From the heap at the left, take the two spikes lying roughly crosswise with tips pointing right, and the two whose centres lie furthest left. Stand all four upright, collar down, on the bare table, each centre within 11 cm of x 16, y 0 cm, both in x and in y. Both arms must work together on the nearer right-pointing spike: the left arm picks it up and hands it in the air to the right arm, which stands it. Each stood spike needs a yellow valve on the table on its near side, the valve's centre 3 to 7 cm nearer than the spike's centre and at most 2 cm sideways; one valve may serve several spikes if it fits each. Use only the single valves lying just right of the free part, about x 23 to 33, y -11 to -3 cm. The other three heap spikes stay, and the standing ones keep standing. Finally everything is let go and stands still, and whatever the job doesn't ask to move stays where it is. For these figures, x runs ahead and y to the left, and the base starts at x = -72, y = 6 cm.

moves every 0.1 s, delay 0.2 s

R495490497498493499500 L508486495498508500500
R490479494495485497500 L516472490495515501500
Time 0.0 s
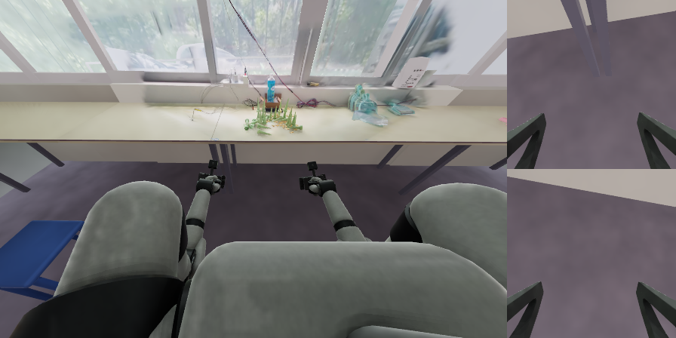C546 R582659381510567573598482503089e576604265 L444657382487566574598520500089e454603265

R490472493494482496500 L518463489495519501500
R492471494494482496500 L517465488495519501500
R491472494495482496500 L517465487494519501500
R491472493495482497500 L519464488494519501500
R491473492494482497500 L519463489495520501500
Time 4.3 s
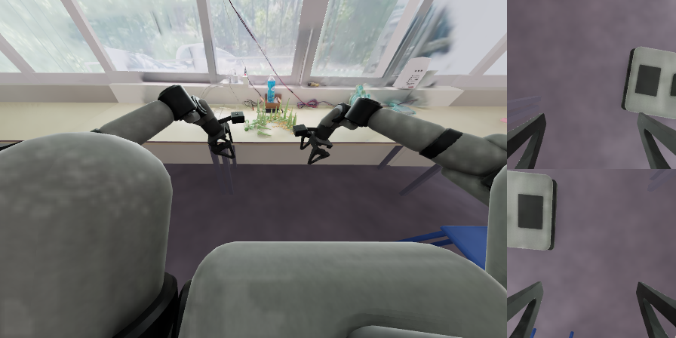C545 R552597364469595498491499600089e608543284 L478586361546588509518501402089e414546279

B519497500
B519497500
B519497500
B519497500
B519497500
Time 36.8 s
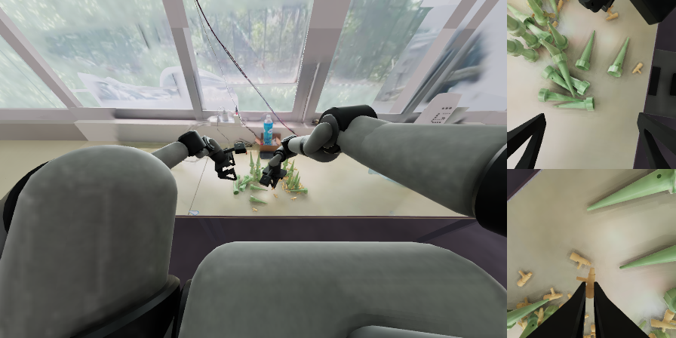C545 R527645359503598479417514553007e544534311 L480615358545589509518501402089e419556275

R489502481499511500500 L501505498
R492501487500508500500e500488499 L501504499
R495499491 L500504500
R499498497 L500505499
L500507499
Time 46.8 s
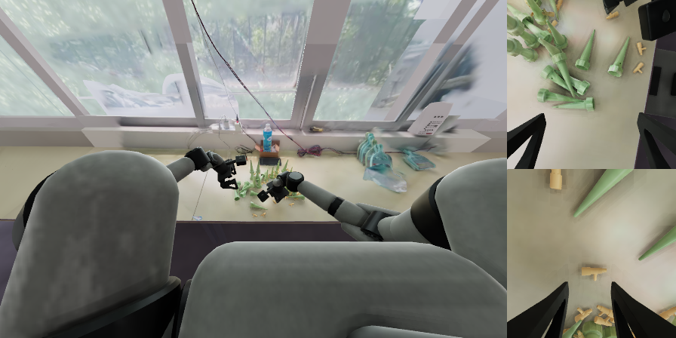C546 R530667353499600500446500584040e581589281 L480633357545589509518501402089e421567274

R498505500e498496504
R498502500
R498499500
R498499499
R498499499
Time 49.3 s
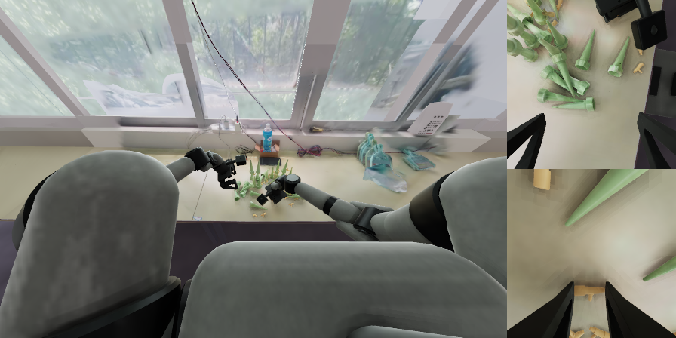C546 R529673354499600500442500581028e577588284 L480633357545589509518501402089e421567274

R501500499500500500492
R501500499500500500495
R501500499500500500495
R500486499500500500506
R500472499
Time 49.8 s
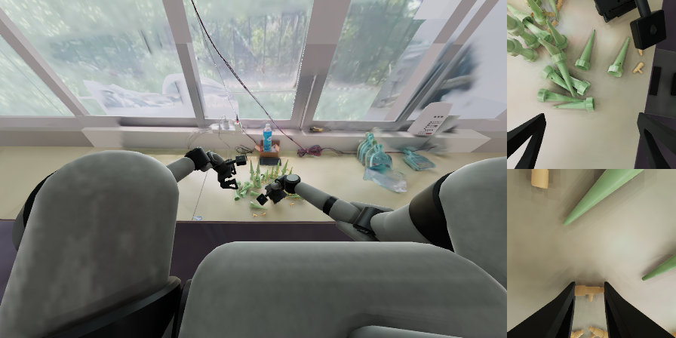C546 R529673354499600500442499581027e578588284 L480633357545589509518501402089e421567274

R501478500
R504491502
R504500498
R503501497
R503500497
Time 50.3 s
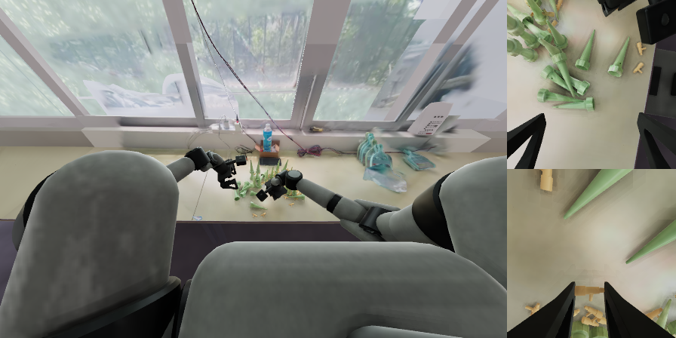C546 R528666355498600502442497581027e580587283 L480633357545589509518501402089e421567274

R502500497
R501500498
hold
hold
hold
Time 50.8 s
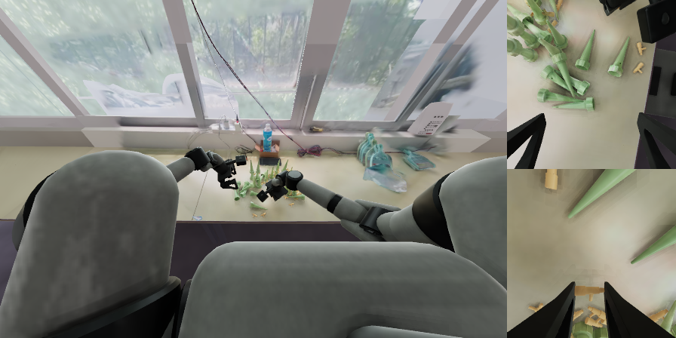C546 R529666354499600500442499581027e581587283 L480633357545589509518501402089e421567274

hold
Re501501500 Le500501500
Re503503500 Le499503500
Re504505500 Le498504501
Re505507501 Le497504501
R501498501e507508501 L501498501e496504502
R500500502e506510501 Le497506501
R502502500e506509501 L497502499e496506500
Re507509502 Le496505501
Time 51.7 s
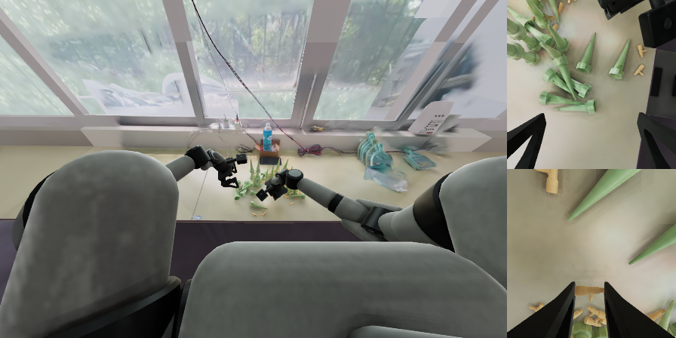C545 R526659360498600501442499582027e579582288 L479626363546588509517501401089e418562280

Re506509501 Le497506501
Re505508501 Le497505501
R499497500e507508502 L501497501e497504501
R499498499e508509502 Le496505501
Re506510502 Le496506501
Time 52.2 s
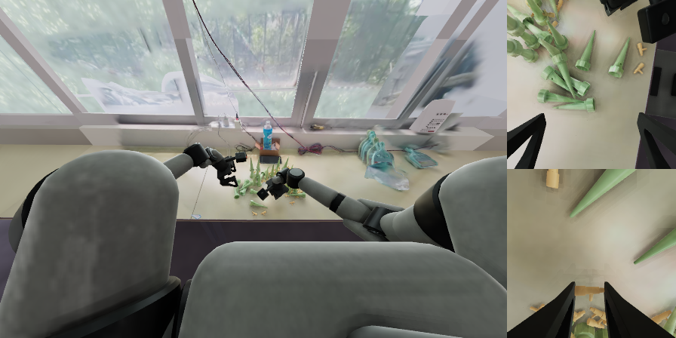C546 R530664352499600500443499582027e583589280 L482631357546589509516501401089e420568274

R502502500e506509502 Le497506501
Re507509502 Le496505501
Re506509502 Le497506501
Re505508501 Le497505501
R499498500e506508502 L500498500e497504501
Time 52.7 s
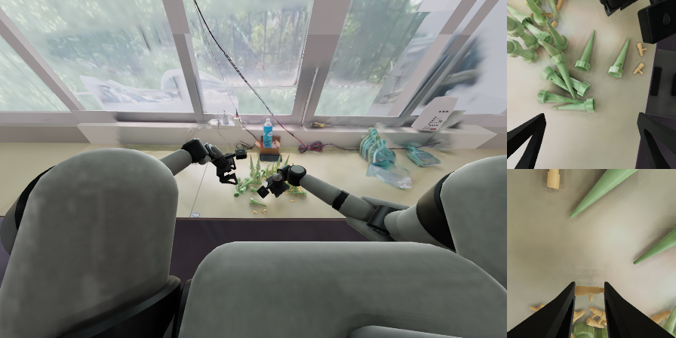C546 R530656356499600500442499581027e586584285 L482623359546589509518501402089e421562276

R499498500e507509503 Le496505501
Re506510502 Le497506501
R501501499e506509502 Le497506501
Re507509502 Le497505502
Re506509502 Le497506502
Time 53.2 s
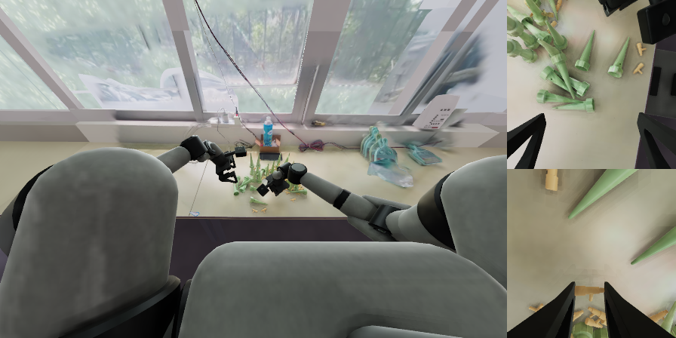C545 R526652357499600500442499581027e583582286 L478619360546589509518501402089e417560277

Re505509502 Le497505501
Re506508502 L500498500e497505502
R499498499e507509503 Le497505502
Re506510503 Le497506502
R502502499e506509502 Le498506502
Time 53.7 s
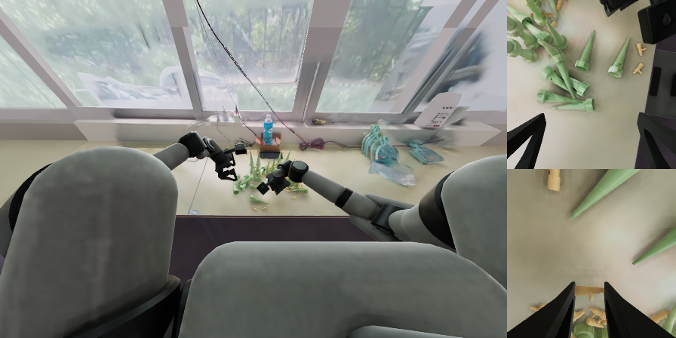C545 R528648355498600501442498581027e586582284 L480616358545589509518501402089e418559275

Re506509503 L501498500e497505502
Re506509503 Le497506502
Re505509503 Le498505502
R499497500e505508503 Le498505502
Re505509503 Le498505502
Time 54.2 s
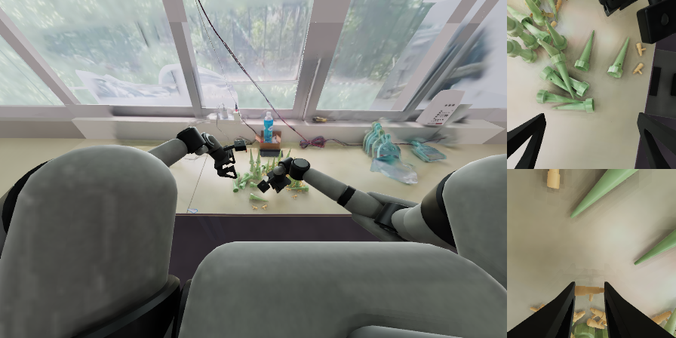C546 R530646354499600500442499581027e589581284 L482613358546588509518501402089e419558275

Re504508503 Le498505501
Re505508503 Le498505502
R499498500e506508504 Le497505502
Re505509504 Le498506502
R500502499e504509503 Le498506502
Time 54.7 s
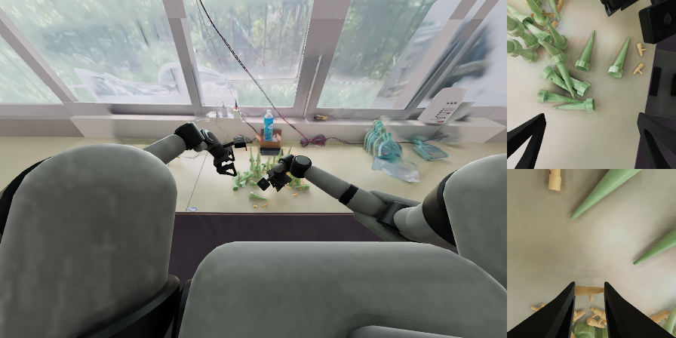C546 R528641351499600501443498582027e587580279 L480608354546589509516502401089e416555272

Re505509503 Le498505502
R500498501e506509505 Le497505502
Re506510504 Le498506502
Re505510503 Le498506502
Re506509504 Le498505502
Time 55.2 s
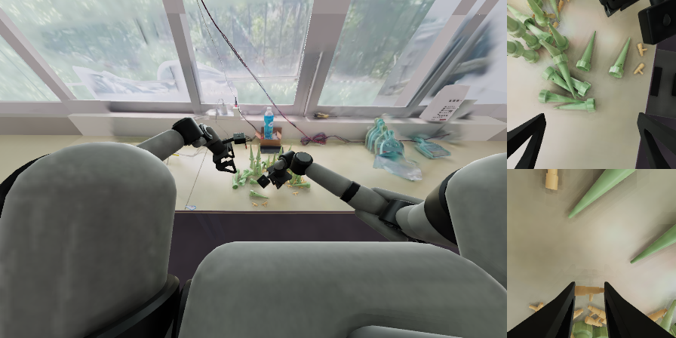C546 R529640356499600500442499581027e590580286 L481607359546588509518501402089e418556276

Re505509504 Le498505502
Re505508504 Le498505502
R500498499e506508504 L500498501e498504502
R499497500e506509505 Le498505502
Re505510505 Le498506502
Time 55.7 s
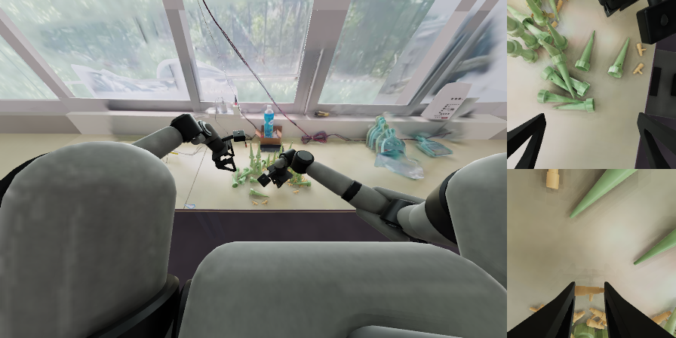C546 R526635354499600500441499581027e588578285 L478602357546588510519501402089e415553274

R500502499e505510504 Le498506501
Re506510504 Le498505502
Re505508504 Le498504501
Re504506504 Le499503501
R500498500e504504504 L500498500e499502501
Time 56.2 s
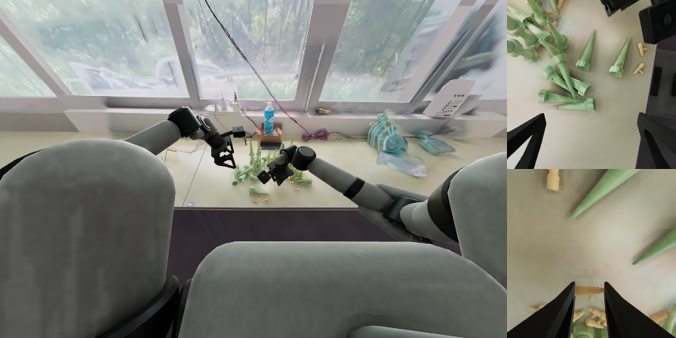C545 R528631356499600500442499581027e590576287 L480598360546589509517501402089e416550278

R500497500e504505504 L501498500e499501501
Re504505504 Le499502501
Re504506504 Le499503501
Re505506505 Le498503501
Re505507505 Le498503501
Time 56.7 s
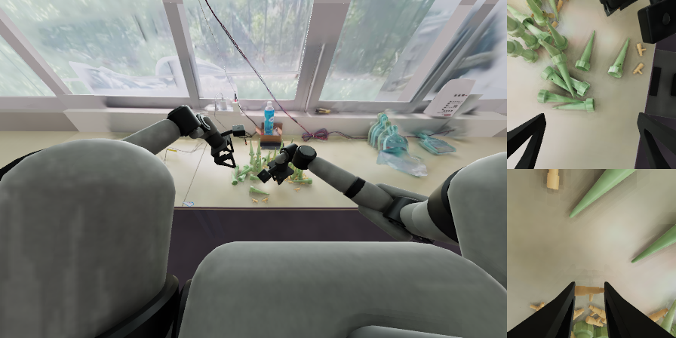C545 R528630356499600500442499582027e590576287 L480596359546589509517501402089e416550278

R500502501e504507504 Le499504501
R500502499e503505503 L499502499e499503500
Re503504504 Le499501501
Re503504504 Le499501501
Re503504504 Le499501501
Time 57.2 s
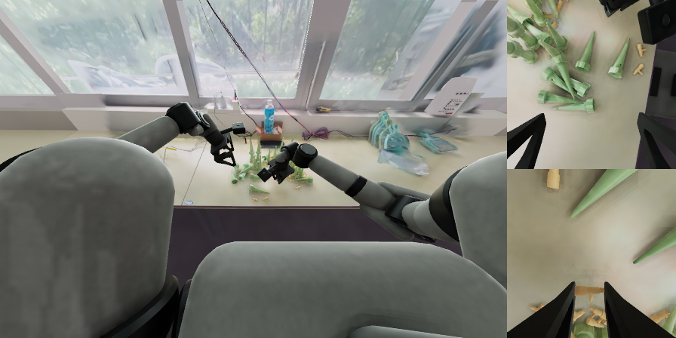C545 R530628356499600500442499581027e592576287 L482595359546588509518501402089e417549277

Re503505504 Le499502501
Re503506504 Le499502501
Re504506505 Le499503501
Re504506505 Le499503501
Re504506505 Le499503502
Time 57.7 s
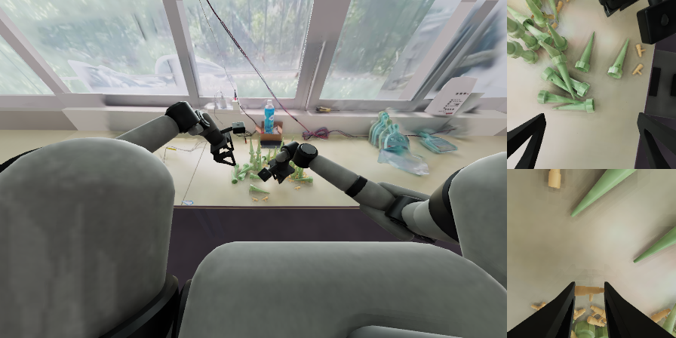C545 R530628356499600500442499582027e592576287 L481594359546588509518501402089e417550277

Re505507506 Le499503502
Re505507506 Le499503502
R500502501e504506505 Le499503502
R501503499e503504504 L500502500e499502501
Re503503504 Le499500501
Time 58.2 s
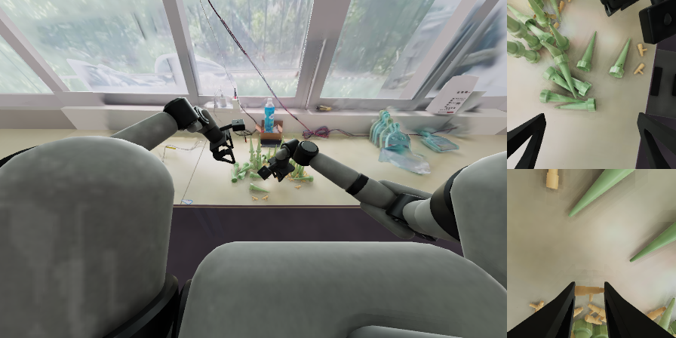C545 R529625357499600501443498582027e591574287 L481592361546588509516502401089e416548279

Re503502504 Le499500501
Re503502504 Le499500501
hold
hold
hold
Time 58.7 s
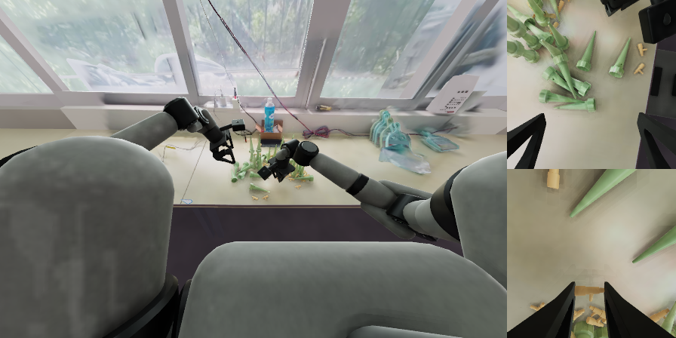C545 R530625356499600500443499582027e592573286 L481591360546588509516502401089e416547279

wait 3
R497491488500501500500
R494482475500503500500
R492489468501503500500e516482497
R496501469500503499500e514484496
R499505479501503499500
R498509486502503500500
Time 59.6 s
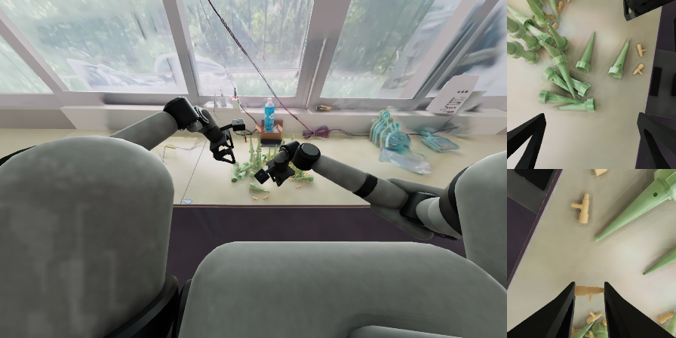C545 R526621343499600499447501585027e596569285 L481591360546588509516502401089e416547279

R496512490503502501500e503493500
R497515489e503489502
R500511493501501500500
R501505502502503500500
R499505501e499490506
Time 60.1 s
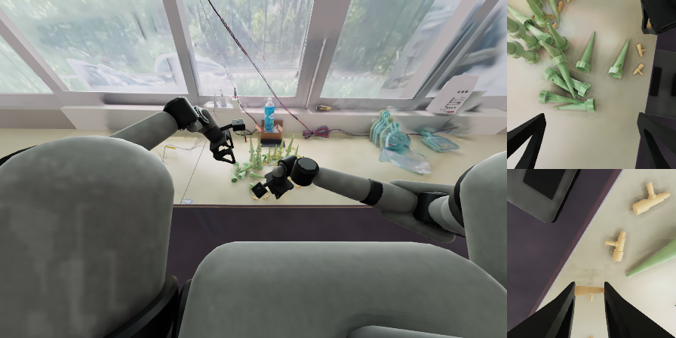C545 R525626336499600499449501586027e598565284 L481591360546588509516502401089e416547279

R498507501e499487507
R499504505
R499504507
R498507503
R498507503e498493505
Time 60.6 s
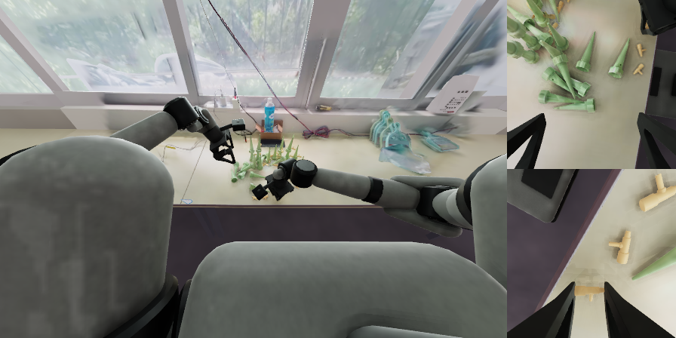C545 R526629335500600499451501587027e598562286 L481591360546588509516502401089e416547279

R497506501e498491506
R498501504502499500514
R497500505502500501513
R497500503501500501509
R497500502
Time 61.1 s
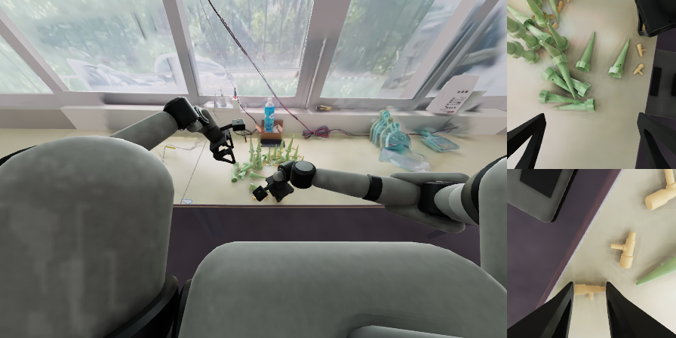C545 R526631335500600499451501587038e598560287 L481591360546588509516502401089e416547279

R497500502
R497500502
R498501501
hold
hold
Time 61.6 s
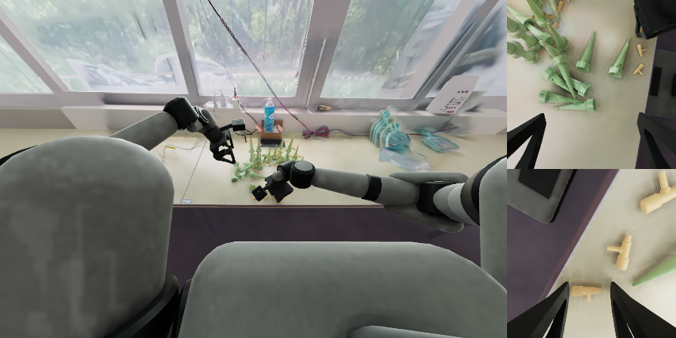C545 R525631336499600500450500587039e597560287 L481591360546588509516502401089e416547279

hold
R500493500
R500485500
R503478507502493498500
R509476514503486495500e503471507
R513481521503484493495e501469509
R516486526503484493495
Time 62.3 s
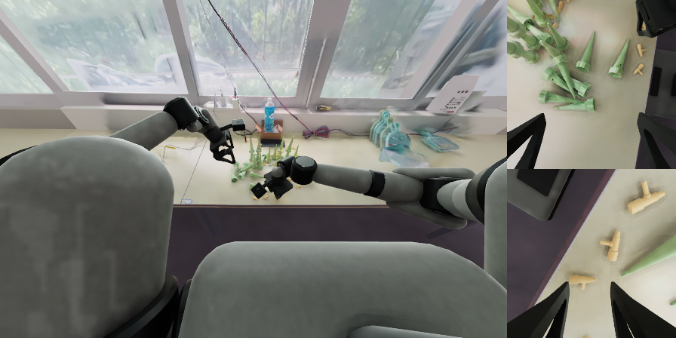C545 R525624338501600502442499582039e598556288 L481591360546588509516502401089e416547279

R515491527503484494495
R513492526503484494500
R514493527503485494500
R513494528503484494500e492484508
R512496528504484494500e491485509
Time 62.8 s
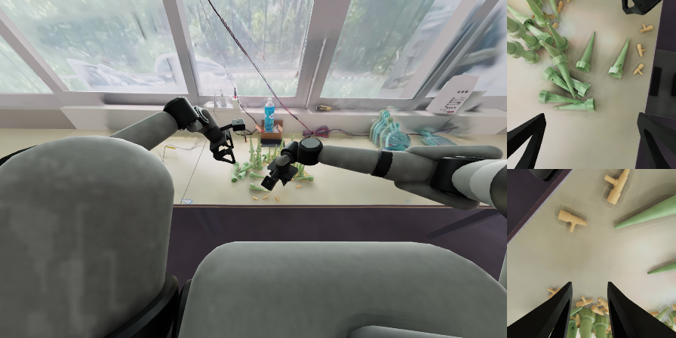C545 R533620351511599508422504562033e597546292 L481591360546588509516502401089e416547279

R511496528504484494500
R510500527503483494500
R510502526503485495500
R506501517503491497500
R503504512502492497500
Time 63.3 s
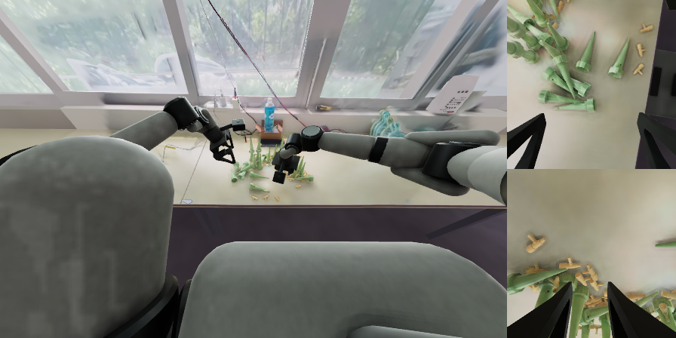C545 R540620364517597517408510538033e593542295 L481591360546588509516502401089e416547279

R502508510502490497500
R503509510502491497500
R503508508501493498500
R501505505500496499500
R500505502
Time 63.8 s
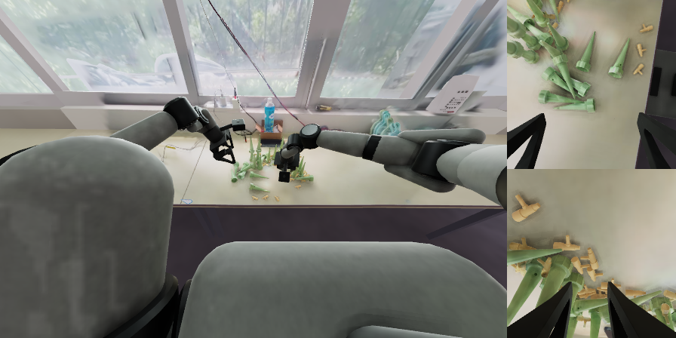C545 R542623369519595523404513525033e591543297 L481591360546588509516502401089e416547279

R499507500
R499509499
R500509499
R500508500
R499505500
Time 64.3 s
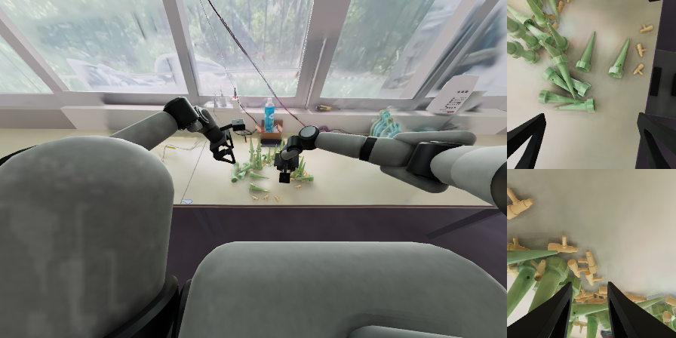C545 R542625370519595523404513524033e589544298 L481591360546588509516502401089e416547279

R499503499
hold
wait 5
R501504498500502499500
R500506497500505499500
R500509496500504499500
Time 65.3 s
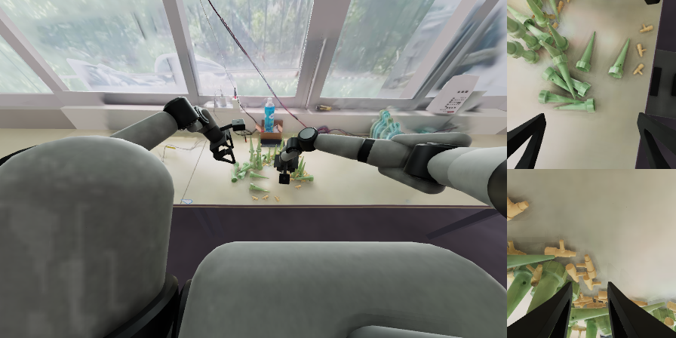C545 R541626370519595523404513525033e589546298 L481591360546588509516502401089e416547279

R499511497
R499511498
R499510499
R500506499500500500495
R501503500500500500495
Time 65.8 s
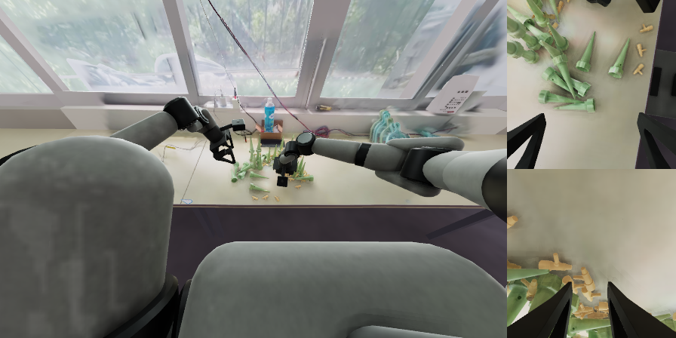C545 R541630369521595522405514528033e589547298 L481591360546588509516502401089e416547279

R501502500500500500492
R500502500500500500492
R501502500500500500492
R501502499500500500492
R500502499500500500492
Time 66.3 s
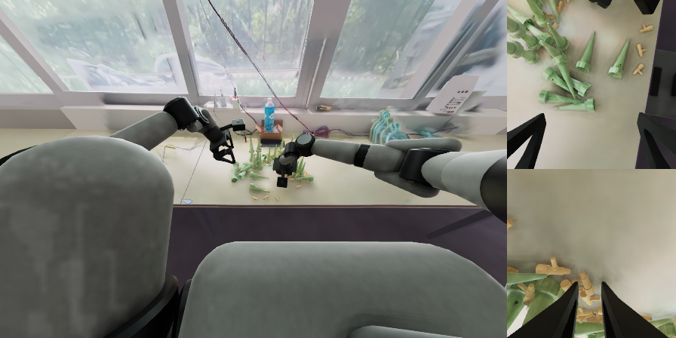C545 R541631369521595523405514528019e588548298 L481591360546588509516502401089e416547279

R500501499500500500493
R500502499500500500495
R500502499499500500495
R500502499499500500495
R500502499500500500495
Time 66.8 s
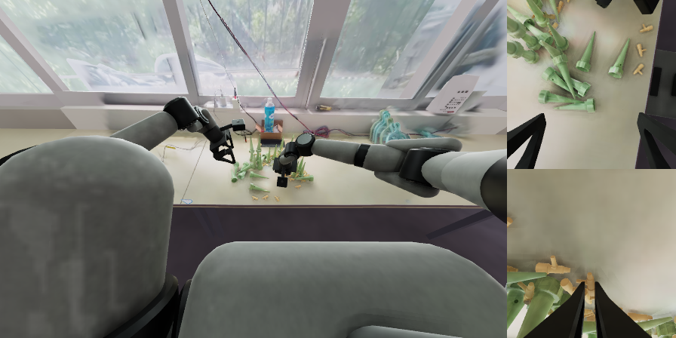C545 R541631370521595523405514528007e588548298 L481591360546588509516502401089e416547279

R501502499
R500502498
R499503498
R500488498499500500506
R499473498
R501475502
R503483508
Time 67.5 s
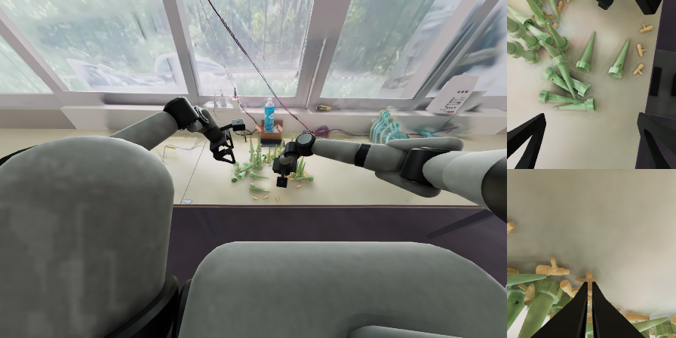C545 R540629367520596520405514527004e589547298 L481591360546588509516502401089e416547279

R503494504
R503497502
R502497502
R501497502
R501497502
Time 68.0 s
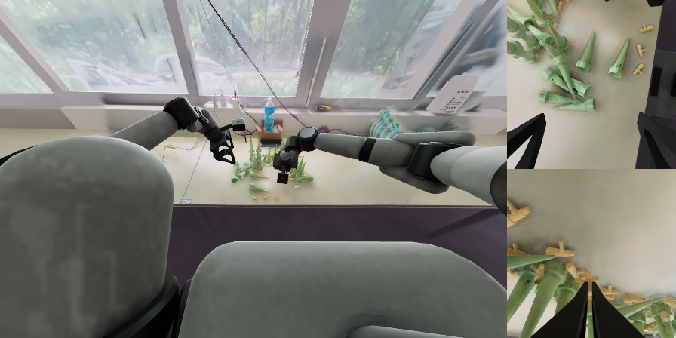C545 R541624369520595522405513528004e590544298 L481591360546588509516502401089e416547279

R500498501
hold
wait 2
R499490491501507500500
R498482480500514500500
R498486471500516500500
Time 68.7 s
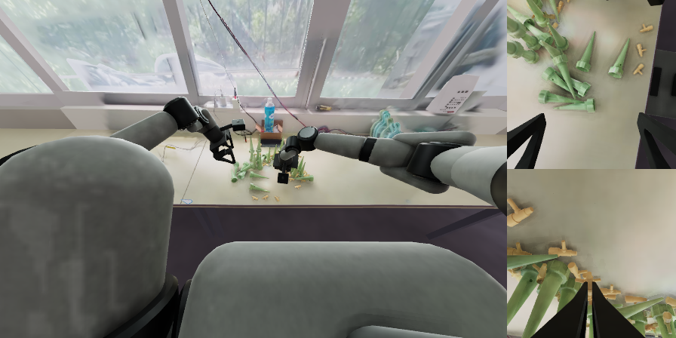C545 R541623368521595521406514532004e591544297 L481591360546588509516501401089e416547279

R500495467500516500500
R500504463499517500500
R499506464499517500500
R498510464499516500500e501495497
R499512468500515500500e498493499
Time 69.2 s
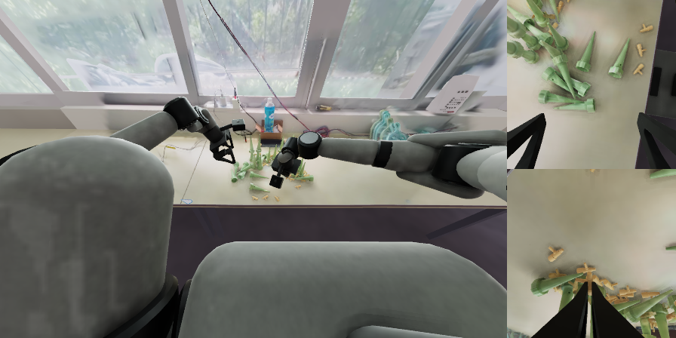C545 R539618352526595515420513558003e596541293 L481591360546588509516501401089e416547279

R498507482501509500500
R495506492502507501506
R497511491501508500500
R496515488500507500500e492501505
R495514488500506501500e492498505
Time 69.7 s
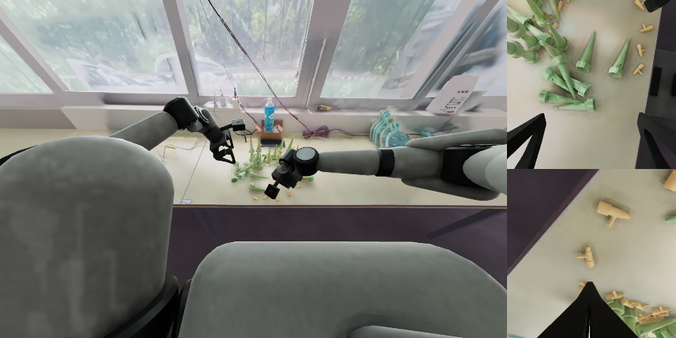C545 R539623342529595509434513574000e596540292 L481591360546588509516501401089e416547279

R496507497502504501500
R498504503
R498507502
R499510501
R498511501e493498504
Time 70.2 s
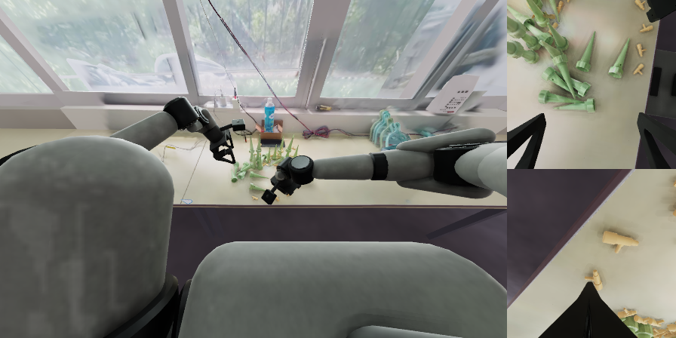C545 R538627338529595507438514578000e593540293 L481591360546588509516501401089e416547279

R498510501e493496505
R498505502
R497501504502500501530
R498502502501500500530
R499502502501500500520
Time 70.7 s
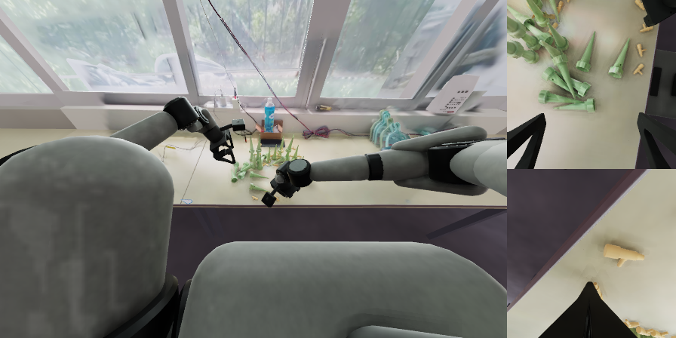C545 R538630338529595506438514577009e592540294 L481591360546588509516501401089e416547279

R498501502
R499501502
R499501502
R499501502
R499501501
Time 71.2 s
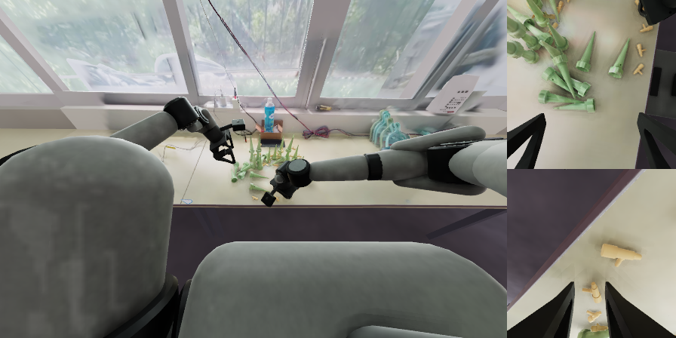C545 R538630338529595507438514577028e592540295 L481591360546588509516501401089e416547279

hold
hold
hold
R500493500 L500501500500500500460
R500485500 L500501500500500500460
R504484500499504507500 L510507494500504503472
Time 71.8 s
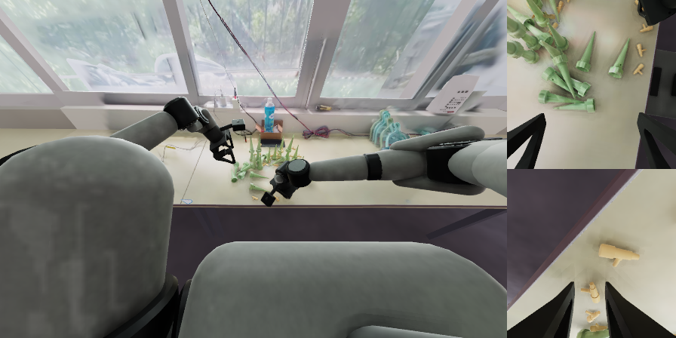C545 R538630338529595508438513577028e593539294 L481591360546588509516501401075e416547280

R510488499498509513500 L519513489500509506493
R516491500498512516500 L524520487500512507500
R516494496497511516500 L525521489501512507500
R513494496497510516500 L523525491501512507500
R513493498498510515500 L521527492501512506500
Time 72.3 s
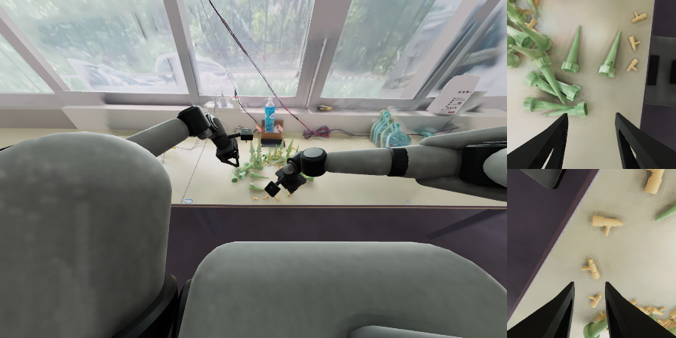C545 R540622339509600504447501585028e601536287 L488600355537593502504501400046e419548282

R510497497498506509500 L513517497501507504500
R509498496498506509510 L512519496501507504500
R506494498498508514510 L513525496502510506500
R508495499499507510506 L512521495500508504500
R511496498498507509500 L511521495500508504500
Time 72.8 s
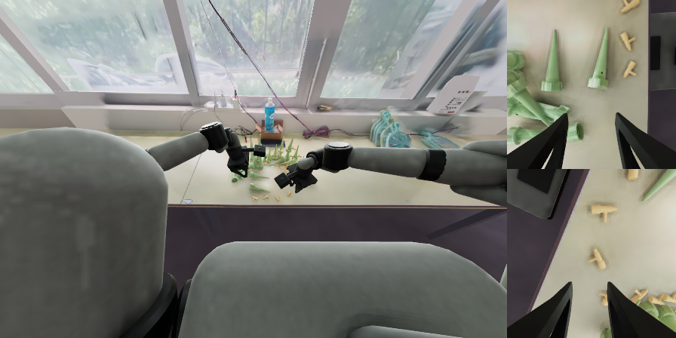C545 R543618339486599503460492591037e609535279 L495612352527596498488502401046e423552286

R508494497498508513500 L509526499502510506500
R507494500499506510500 L509523495500508505500
R511495500499507510500 L506508498500503501500
R507493499498508515500 L502498504
R513491501498511516500 L501499503
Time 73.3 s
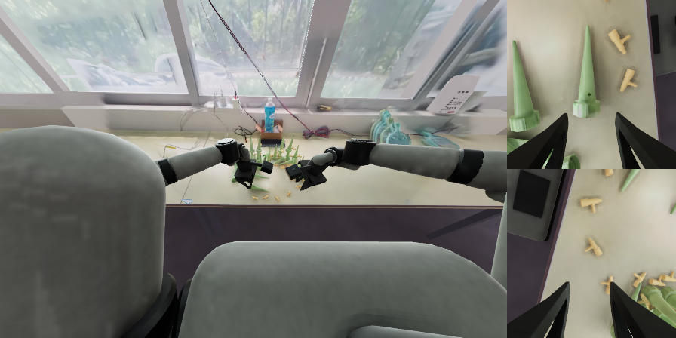C545 R547614339468595504473487595037e614532271 L499622348520598494477499403046e427555289

R515491502498511515500
R514492501498511515500
R513491502499511516500
R512491502499511516500
R513491503498510516500
